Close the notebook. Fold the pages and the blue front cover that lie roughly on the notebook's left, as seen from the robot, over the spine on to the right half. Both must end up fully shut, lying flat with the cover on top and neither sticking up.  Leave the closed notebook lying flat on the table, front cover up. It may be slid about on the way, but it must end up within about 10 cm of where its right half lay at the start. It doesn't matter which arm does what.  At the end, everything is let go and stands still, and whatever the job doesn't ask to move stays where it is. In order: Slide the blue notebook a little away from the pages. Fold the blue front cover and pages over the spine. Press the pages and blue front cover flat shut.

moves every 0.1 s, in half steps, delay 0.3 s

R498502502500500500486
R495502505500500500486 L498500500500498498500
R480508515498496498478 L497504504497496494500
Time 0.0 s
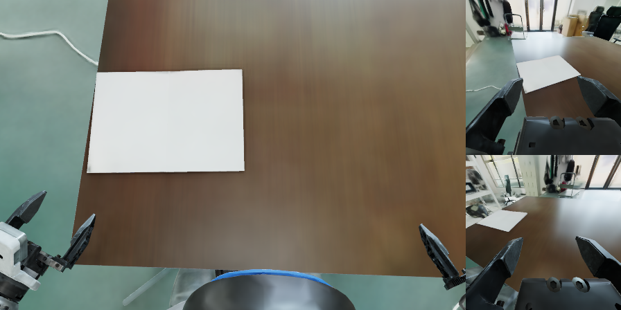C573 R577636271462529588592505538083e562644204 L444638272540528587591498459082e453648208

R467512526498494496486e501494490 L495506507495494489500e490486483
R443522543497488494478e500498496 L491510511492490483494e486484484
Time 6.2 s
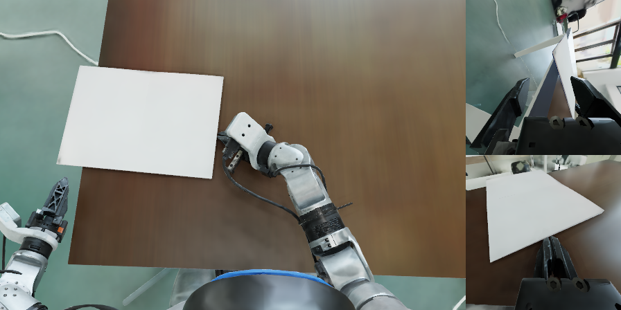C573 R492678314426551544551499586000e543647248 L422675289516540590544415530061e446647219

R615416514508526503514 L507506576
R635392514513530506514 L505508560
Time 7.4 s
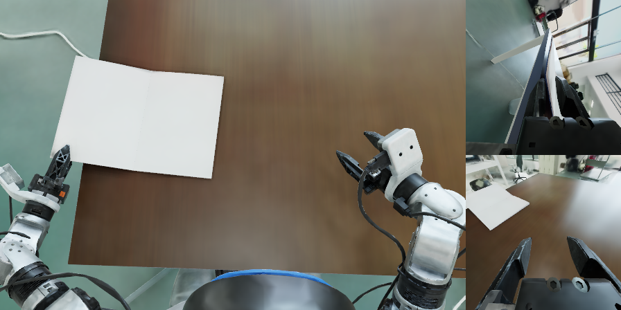C573 R556650299454547575586503551061e565647225 L425665305529516594543410502007e441644232

R577470452511516495508 L510482499500502520500
R551476472509510495500 L504490501499502510500
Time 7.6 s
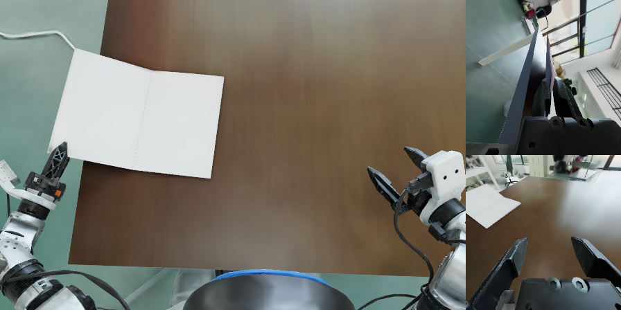C573 R568647291461545580591504542074e566646219 L426661305533512594545411496004e440644231

R527480489507504493500
R518486496505502493500
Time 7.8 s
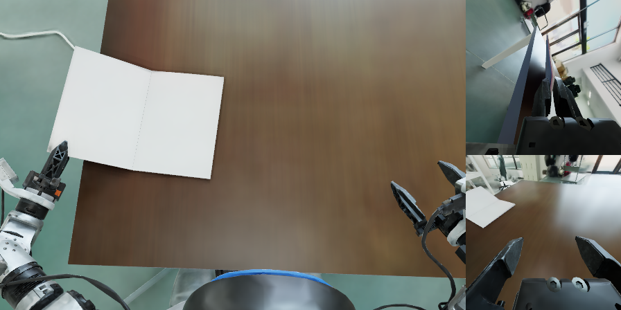C573 R576646286465543583593504537082e567645215 L428659305533514593551414495004e441644230

R512486499505502493500
R510488499505500493500
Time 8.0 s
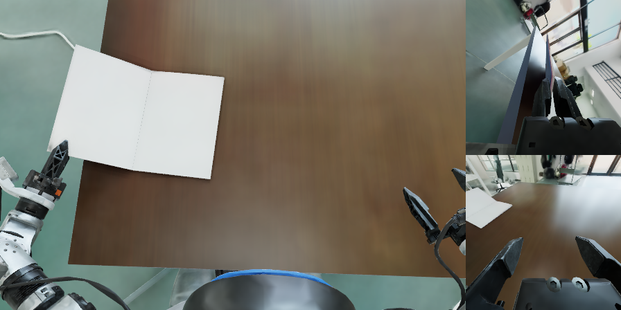C573 R577645285466542584593504535082e567645214 L428659305533514593552415495004e441644230

R510488499505500493500
R508488499505500493500
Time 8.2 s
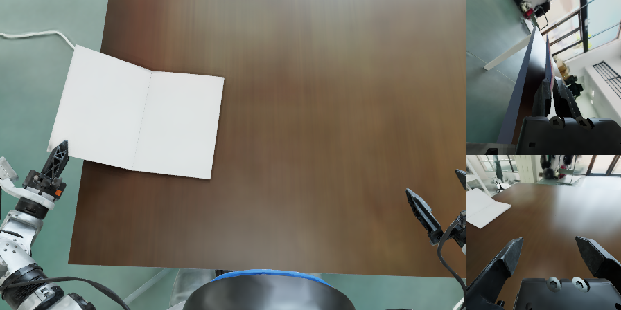C573 R578645285466542584593504535082e567645214 L428659305533514593552415495004e441644230

R506492499
R504494500
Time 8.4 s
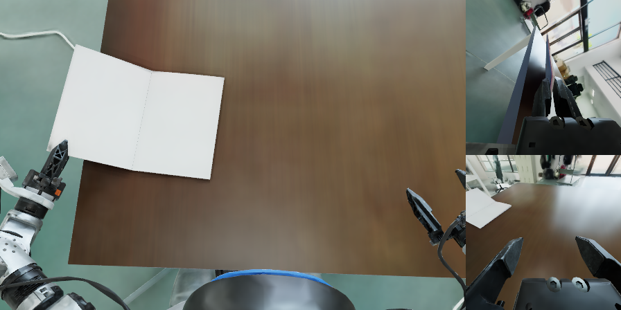C573 R578644285467542585593502536082e567645214 L428659305533514593552415495004e441644230

R502496500
hold
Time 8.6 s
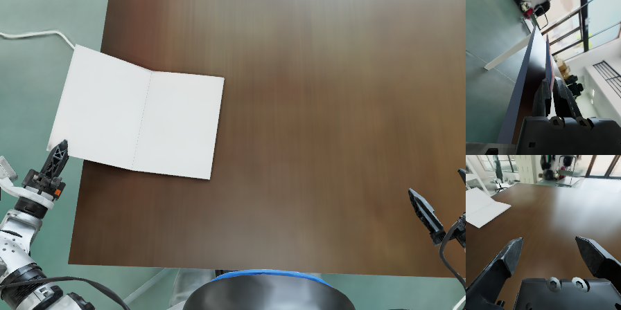C573 R579644285467541585593501536082e567645214 L428659305533515593552415495004e441644230

hold
L515492506501504510498
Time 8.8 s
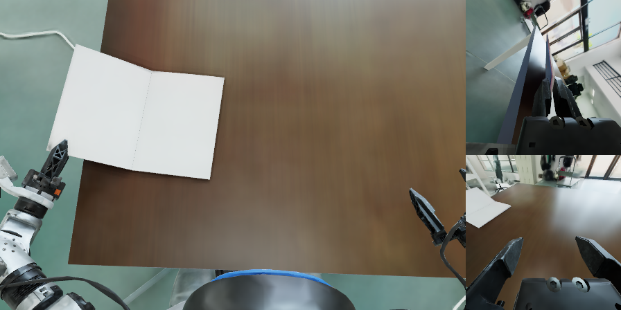C573 R579643284467541585593501536082e567645213 L428659305533515593552415495004e441644230

L532482514505510522498
L557468521509516539498
L575460523510520549498
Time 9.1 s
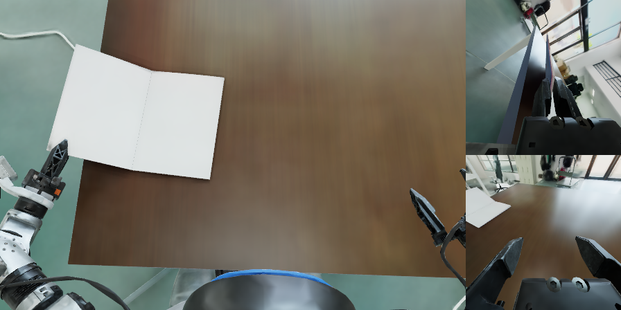C573 R579643284467541585593501536082e567645213 L428659305533515593553415494004e441644230

L589454521513518557498
L597452518516516561498
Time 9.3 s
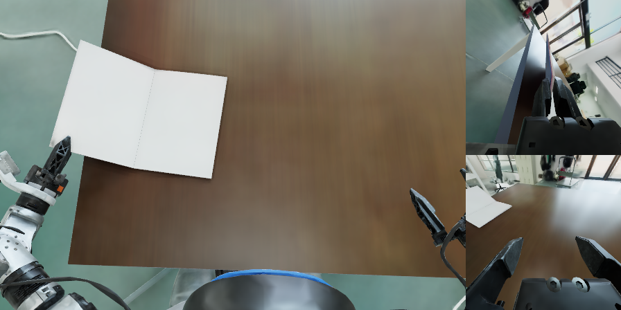C573 R579643284467541585593500536082e567645213 L432657307535516592560421491004e442645229

L602454508518512566498
L605456499521510572498
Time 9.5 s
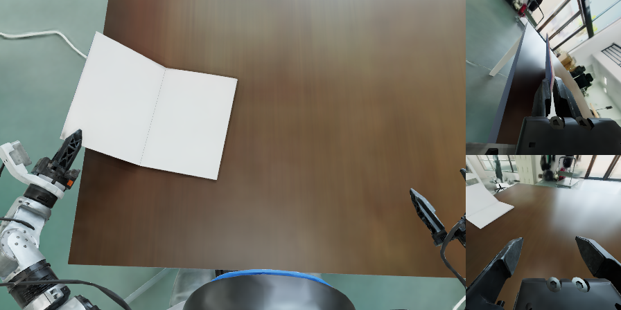C573 R579643284467541585593500536082e567645213 L440653309538520591572432485004e443646228

L605464485525518573514
L606472477527526571510
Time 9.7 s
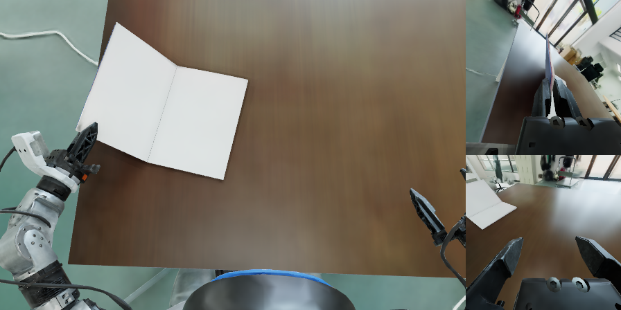C573 R579643284467541585593500536082e567645213 L448650310537522590583448479004e445648227

L607486473525538569518
L612488474525544569512
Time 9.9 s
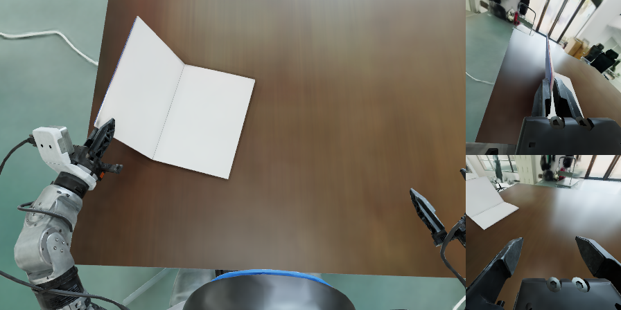C573 R579643284467541585593500536082e567645213 L457647309535525590591469474006e446649224

L611510472525538569507
L609528470529530569500
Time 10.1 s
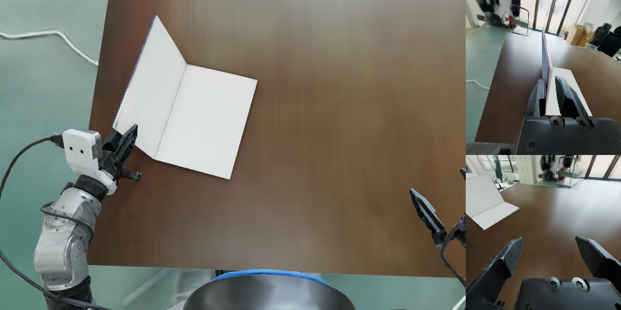C573 R579643284467541585593500536082e567645213 L466648306538528588593490463017e446648222

L595544472534528564500
L588550475536532564500
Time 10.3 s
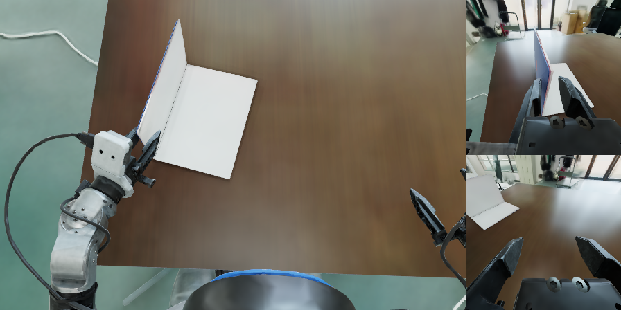C573 R579643284467541585593500536082e567645213 L475649303543532585587512452024e444647221

L572556479532534561500
L562562480527536559500e500502514
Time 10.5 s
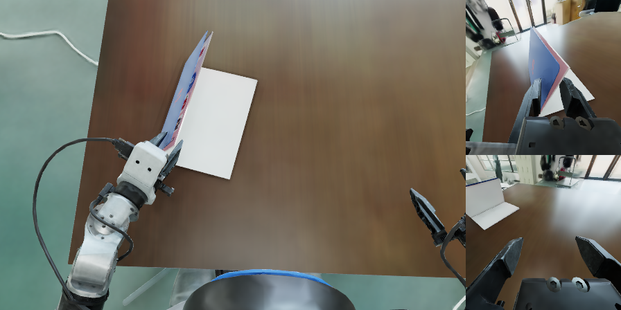C573 R579643284467541585593500536082e567645213 L483654301542534584579533448024e443646220

L546560484521536556500e498502518
L538560485517536554500
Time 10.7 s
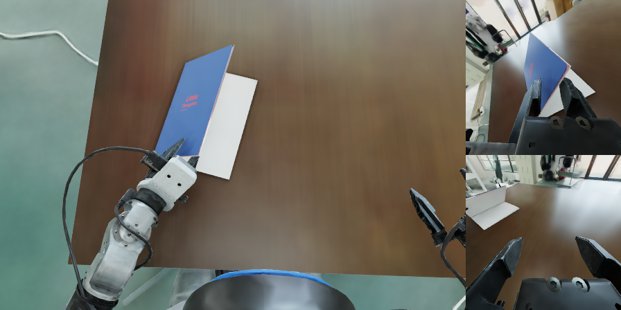C573 R579643284467541585593500536082e567645213 L487659299543534584569547445024e443645221

L527546489511528543500
L521536489506522532500
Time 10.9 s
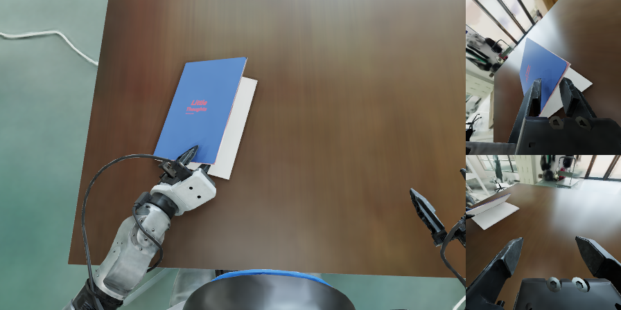C573 R579643284467541585593500536082e567645213 L492667297546537581550564442024e442645223

L513516494504514516500
L510502499503508508500
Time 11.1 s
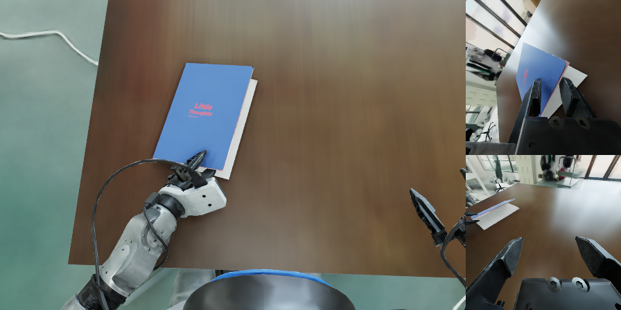C573 R579643284467541585593500536082e567645213 L494672296547541578535573441024e442645224

L508494499
L508492501
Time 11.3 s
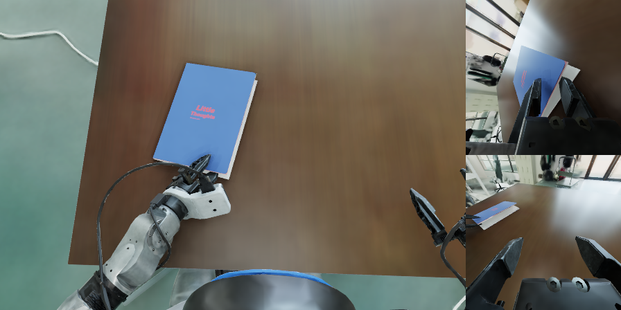C573 R579643284467541585593500536082e567645213 L494675296547544576527575440024e441645226

L508490501
L508490501
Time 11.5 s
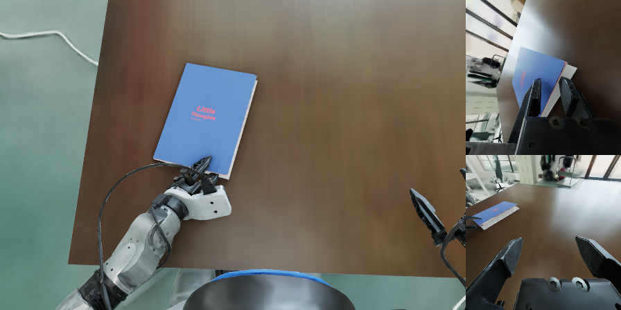C573 R579643284467541585593500536082e567645213 L494675295547545576526575439024e441644226

L508490501
L504492501
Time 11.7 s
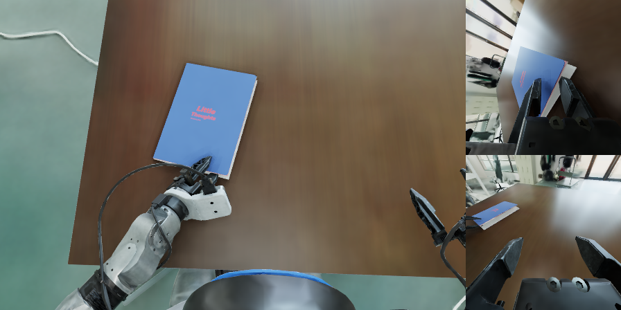C573 R579643284467541585593500536082e567645213 L494675295547545576526575440024e441645226

L502494502
L500496502
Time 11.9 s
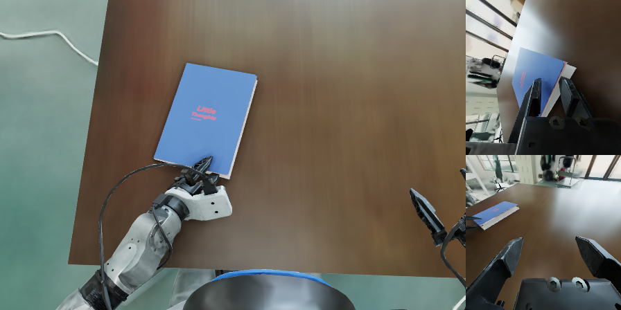C573 R579643284467541585593500536082e567645213 L495675295548544576526576440024e441645226

hold
L497500488
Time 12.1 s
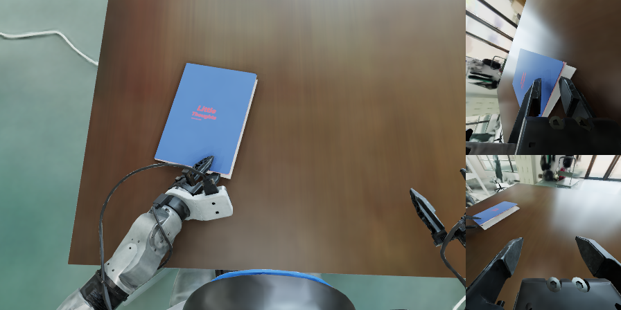C573 R579643284467541585593500536082e567645213 L495675295548544576526576440024e442645226

L495498472
L488496455500500500507
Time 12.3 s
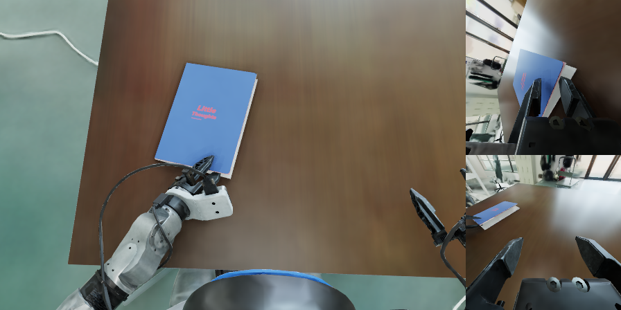C573 R579643284467541585593500536082e567645213 L495674295548543576526576440024e442645226

L483494448500500500507
L472474455496494486518
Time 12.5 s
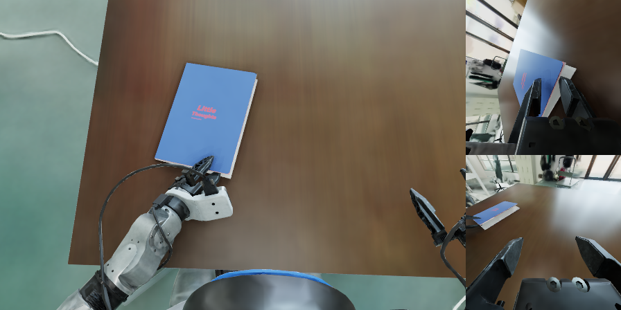C573 R579643284467541585593500536082e567645213 L495674294548544576526576440024e441644224

L467456464493490475515
L460436485485486460524
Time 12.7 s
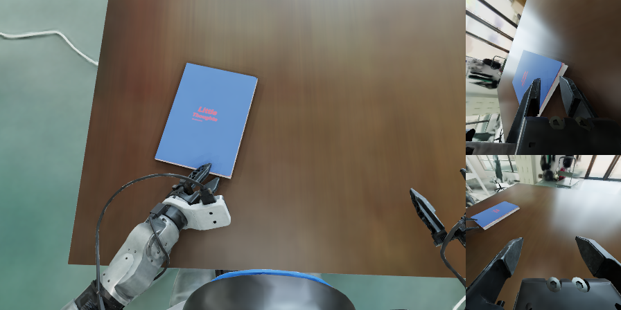C573 R579643284467541585593500536082e567645213 L494674290548544576526576440028e440643221

L456424499480486454517
L451418510476490451525
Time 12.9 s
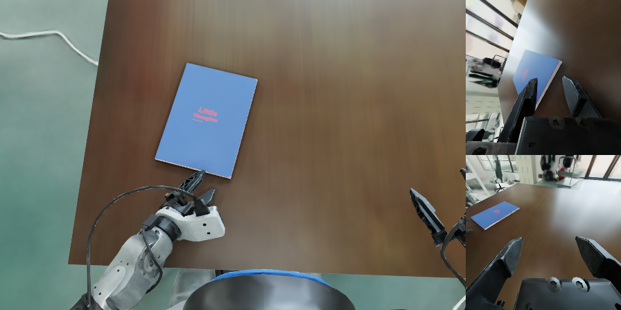C573 R579643284467541585593500536082e567645213 L491672286548543576529574440040e438639217

L451416510472492449517
L459430511475496459517
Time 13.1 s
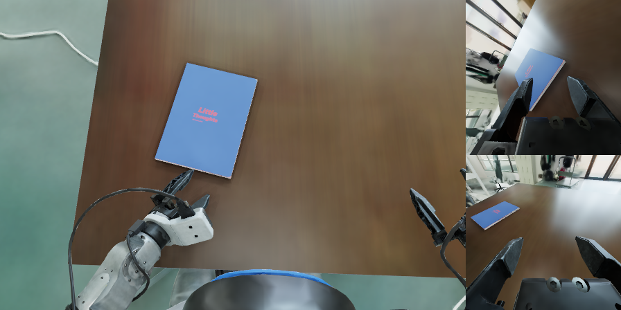C573 R579643284467541585593500536082e567645213 L487665285550541576543565437058e435635213

L467442510480496466509
L480470504488498481505
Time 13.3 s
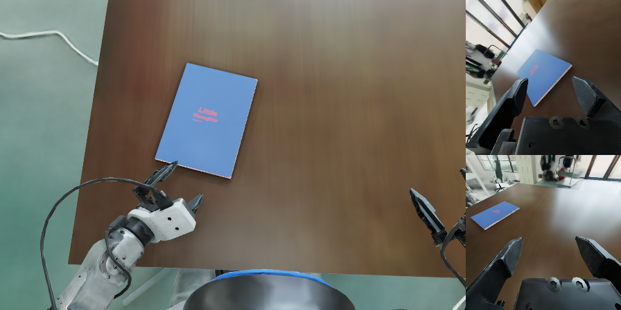C573 R579643284467541585593500536082e567645213 L484660285553540575550557435070e434632212

L486492502491498491500
L492504499494498499500
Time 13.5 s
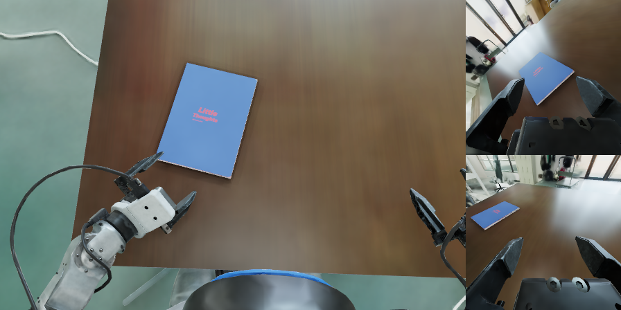C573 R579643284467541585593500536082e567645213 L480651286558537572558544431081e432629212

L492508499
L492508499
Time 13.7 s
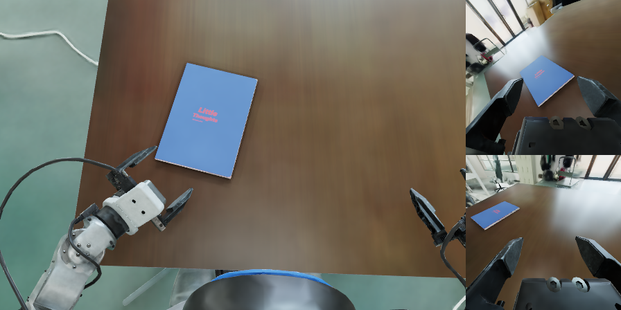C573 R579643284467541585593500536082e567645213 L480649287559536572559541430082e432628212

L494506499
L494504501
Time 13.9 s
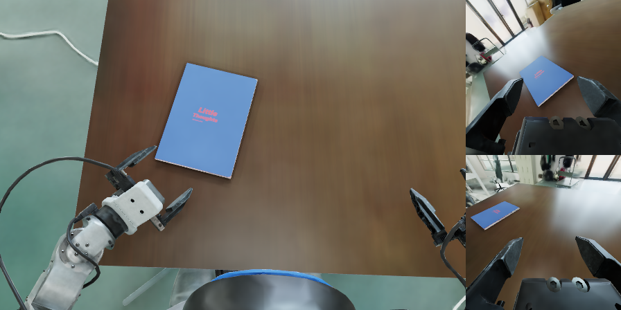C573 R579643284467541585593500536082e567645213 L480649287559537572559540430082e432628212

L496504500
L496504500
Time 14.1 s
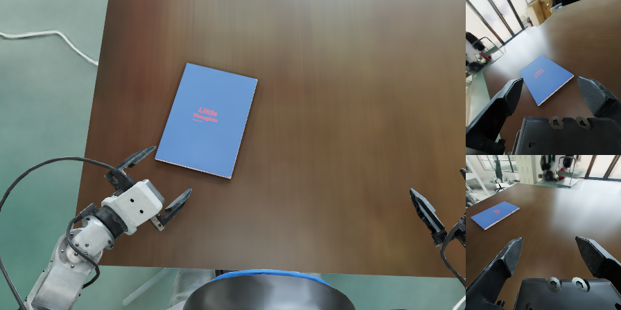C573 R579643284467541585593500536082e567645213 L479650286559537572560540430082e432628212

hold
hold
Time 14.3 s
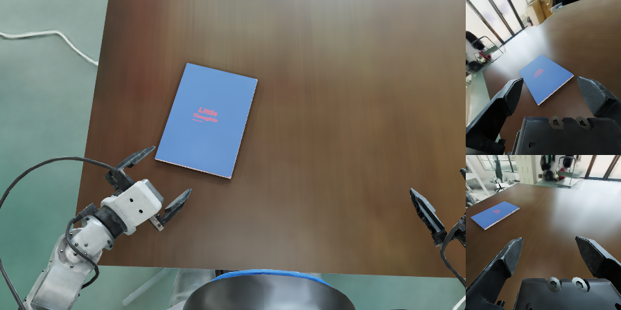C573 R579643284467541585593500536082e567645213 L479650287559538572560539430082e432628212

hold
hold
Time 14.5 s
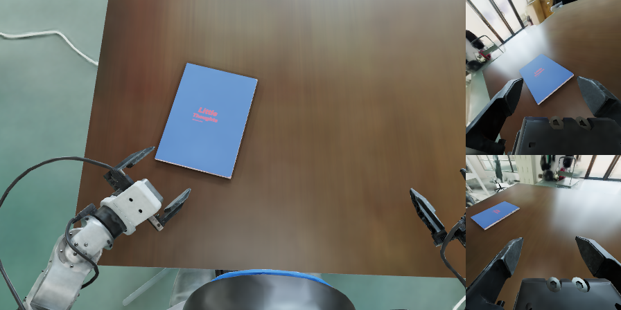C573 R579643284467541585593500536082e567645213 L479650287558538572560539430082e432628212

hold
hold
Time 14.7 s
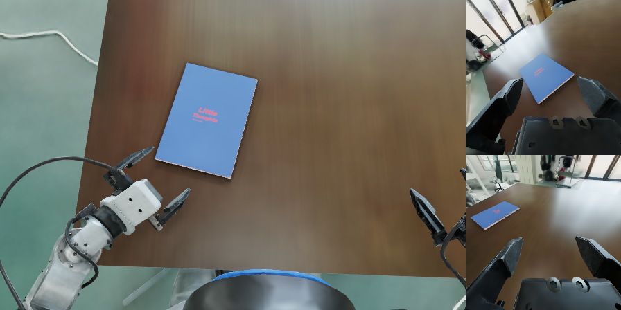C573 R579643284467541585593500536082e567645213 L479650287558538572560539430082e432628212

hold
hold
